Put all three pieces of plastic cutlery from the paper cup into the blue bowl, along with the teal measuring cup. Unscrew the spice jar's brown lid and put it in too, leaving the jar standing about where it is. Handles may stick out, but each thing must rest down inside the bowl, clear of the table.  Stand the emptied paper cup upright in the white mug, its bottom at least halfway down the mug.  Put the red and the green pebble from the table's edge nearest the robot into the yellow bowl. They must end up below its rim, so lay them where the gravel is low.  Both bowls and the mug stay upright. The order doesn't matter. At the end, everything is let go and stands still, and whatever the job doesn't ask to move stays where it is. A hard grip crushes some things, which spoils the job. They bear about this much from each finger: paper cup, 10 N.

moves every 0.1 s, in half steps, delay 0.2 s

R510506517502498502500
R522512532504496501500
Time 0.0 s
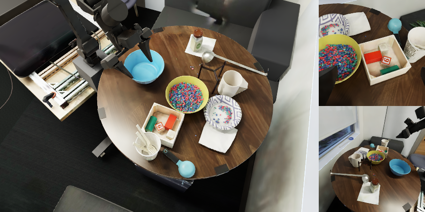C563 R483654360555566450433499425086

R544526565509492505495
R560538593513490506500
R570540608515488510500
R572542608515488510500
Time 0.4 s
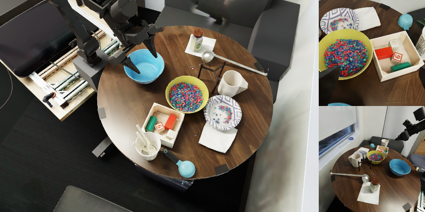C563 R489658369556570455437500422080

R572540610513490510494
R572542610512492513494
R572538608512494515494
R572538610512494515500
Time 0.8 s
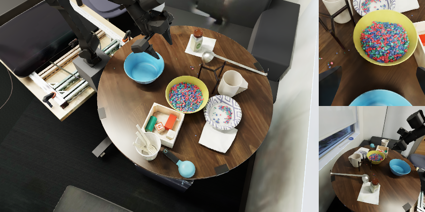C563 R504666391553578466443503418074

R572540610510496513494
R572540610508498513500
R572538608508502515495
R572534610508502515500
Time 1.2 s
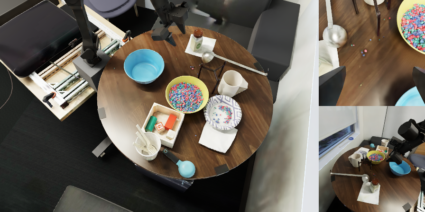C563 R518674413546585473446503416068

R562532597506504513500
R555528586503504512500
R539518558503504508500
R525512535503502506500
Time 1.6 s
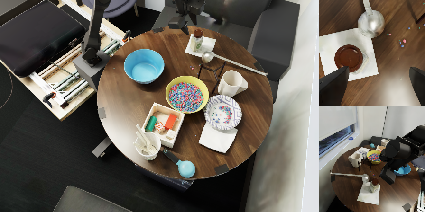C563 R532682434537590476445500417062

R512506515
R505500505
hold
hold
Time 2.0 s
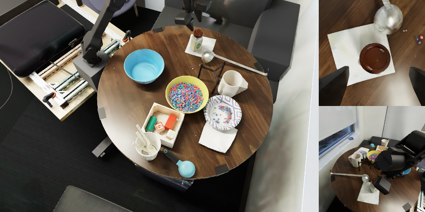C563 R536684440533591476444499417062

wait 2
R506514499500514500496
R512530501502530500500
R516538496502532500500
R516538496500526500500
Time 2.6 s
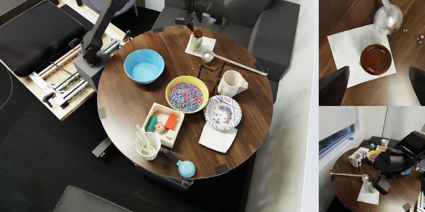C563 R537686440532591475439499421058

R513532494500512500500
R511528491
R505514493500500500495
R502504498500500500495
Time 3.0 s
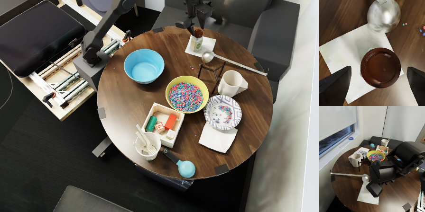C563 R540693439527591470428499431057

R502498502500500498490
R500500500500500498490
R500500500500500500495
R500500500500500500490
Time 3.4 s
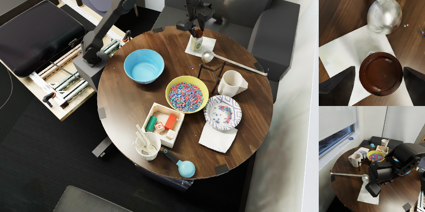C563 R540694439528591470428499431046

R502498500500500500495
R500500500500500500495
R500500500500500500490
R500500500500500500495
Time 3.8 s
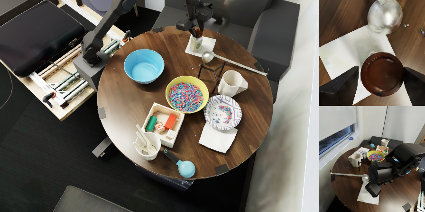C563 R540694439528591470428499431042

R500500500500500500495
R500500500500500500495
R500502500500496500505
R500502500500492500500
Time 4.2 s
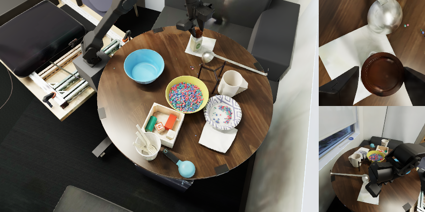C563 R540694439528591470428499431041

R500502502498472500500
R500502502498452500500
R500502502498430498500
R500500502498418498500
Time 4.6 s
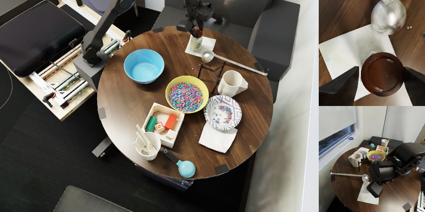C563 R540694439531591474437499422041

R498502502496408500500
R498500502496402499500
R497502504496400499500
R497500504496400499500
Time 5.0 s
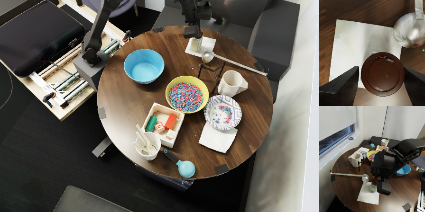C563 R540694438540591495489499401041

R497502504496402500500
R496500502496404499500
R498498502498414498500
R496500502498422498500
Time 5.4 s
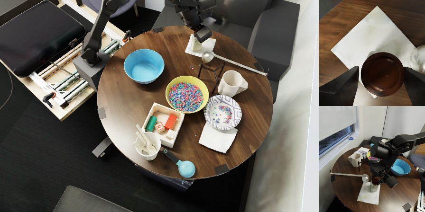C563 R540694439534592521555499416041

R498496502498444498500
R498496500498460498500
R498488500500482500500
R500480500500496500500
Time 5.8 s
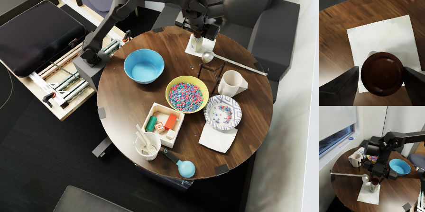C563 R540694439521592534586499449041

R502480502500508500500
R500480502500514500500
R500490502500508500500
R500494500
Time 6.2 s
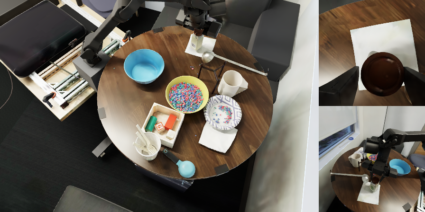C563 R540691439519592535588500452041

hold
hold
hold
hold
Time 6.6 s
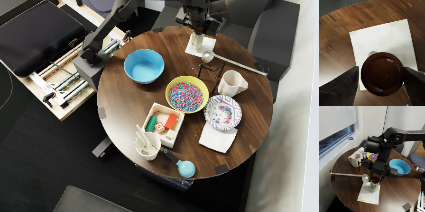C563 R540690440520592534586499450041

R502500500502522500500
R502502500502542500500
R502504500502570502500
R502502500504586500500
R504502500504596500500
R504504498504598501500
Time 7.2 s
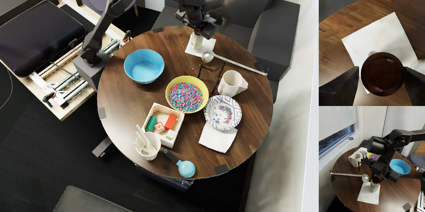C563 R540690439531592526565500424041

R502506498504598501500
R501506496504598501500
R500508498504596500500
R502508498504596500500
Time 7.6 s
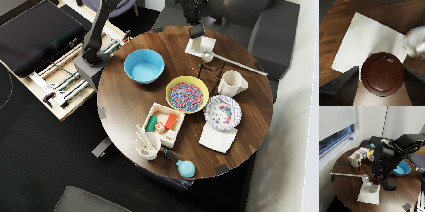C563 R540691439540592501502500400041

R502508498502590502500
R502508498502584502500
R500510498502552500500
R500512498502526498500
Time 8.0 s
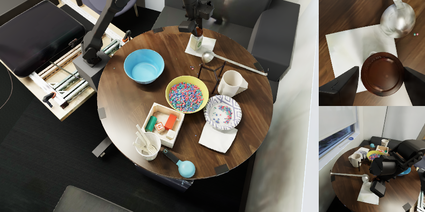C563 R540693439532592476442500419041

R502508498500508500514
R502502498498504500512
R500498500500502500507
hold
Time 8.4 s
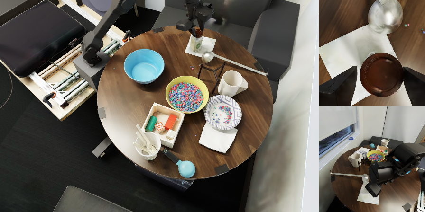C563 R540694439528591471428500431051

hold
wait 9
R500498500
R498496502
R498496500500498500495
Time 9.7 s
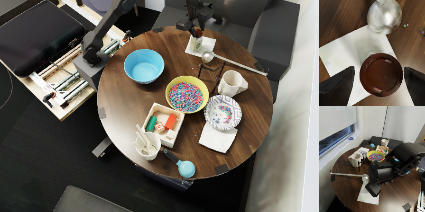C563 R540694439528591471428500431051

R500496500500498500495
R500500500500500500490
R502498500500500500490
R500500500500500500495
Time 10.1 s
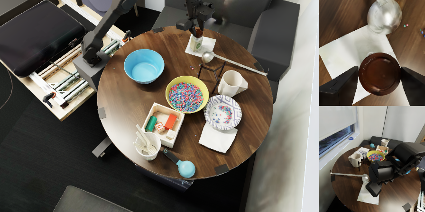C563 R540693439528591471428500431043

R500500500500500500490
R498500500498500500495
R500500502498500500495
R500500500500500500495
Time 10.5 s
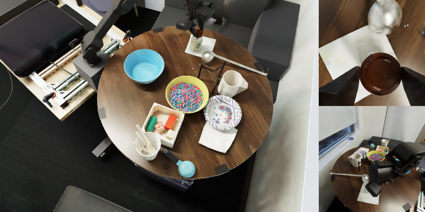C563 R540693439528591471428500431039

R500500500500500500505
hold
hold
hold
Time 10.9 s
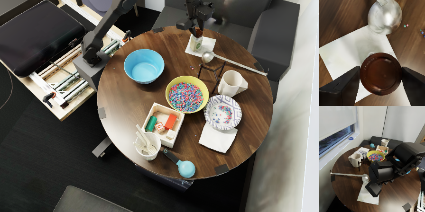C563 R540693439528591470428500431039

R502502498500496500500
R500502498500492500500
R500502500500472498500
R500504502498454500500
R500504502496430500500
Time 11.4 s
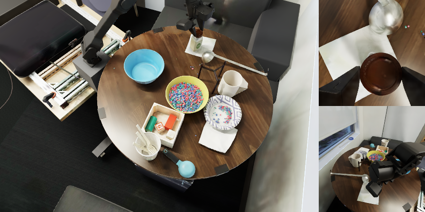C563 R540693439530591472431500427039

R500502504496416500500
R498502502496406499500
R496500502496402499500
R496502502496400499500
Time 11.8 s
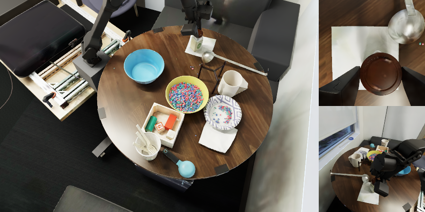C563 R541693439540591488473499404039

R497502504496400500500
R496502502496402500500
R497500504496404499500
R496500502498416498500
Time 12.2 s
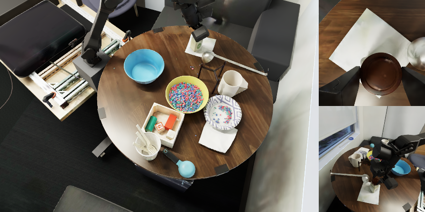C563 R540693439538591516540499408039

R496500502498424500500
R498496500498444500500
R498496500500460498500
R498490502500484500500
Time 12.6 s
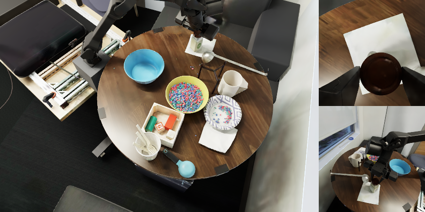C563 R540693439523591533583499444039

R500480500500500500500
R500478498500512500500
R500482500502514500500
R500490500500508500500
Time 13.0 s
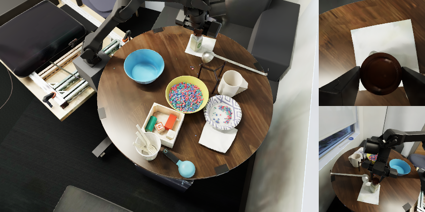C563 R540691440519592535588499453039

hold
hold
hold
hold
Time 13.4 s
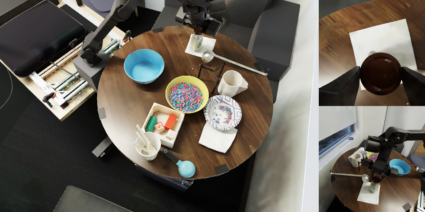C563 R540689439521592534585499448039

R487496490502512500500
R473492481502524500500
R440488453500548502500
R413486432500564502500
R395496418499564506500
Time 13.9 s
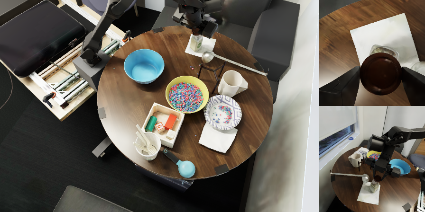C563 R536688437525591532579500439039

R391506415497556508500
R386512413495552511500
R384514414496552513500
R384516414498556512500
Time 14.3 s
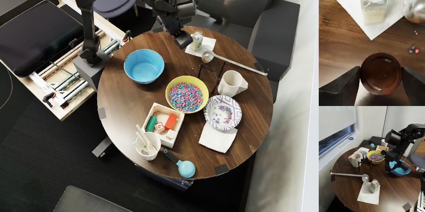C563 R515687421532593517548500412039

R384516414498558512500
R396530422497556510500
R407548431499554510500
R444576457499534506500
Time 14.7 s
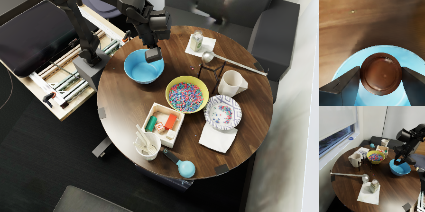C563 R491690404528596503510500401039

R475592479500516502500
R493588495
R498574498
R502552500
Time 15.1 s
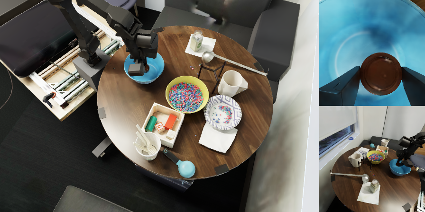C563 R481704397524597497489500401039

R502540500
R500520500
R500508500
hold
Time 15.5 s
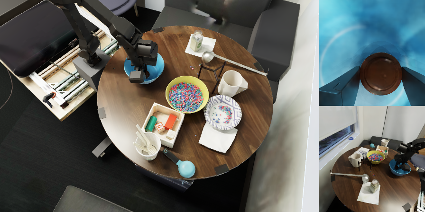C563 R481714397524597497489500401039

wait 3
R500498500498500500516
R500498500498500500516
R500500500500500500511
hold
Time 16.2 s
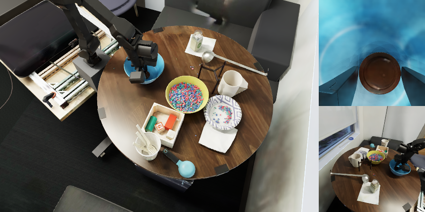C563 R481715397524597497489500401044

hold
hold
hold
hold
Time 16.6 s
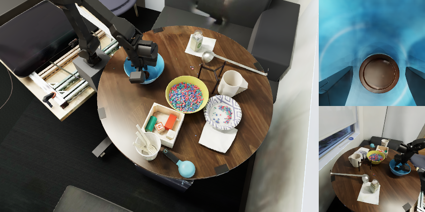C563 R481715397524597497489499401054

R498482500
R498462500
R499422494500502500500
R497394490500504500500
R497392458496514499500
R493410430496522499500
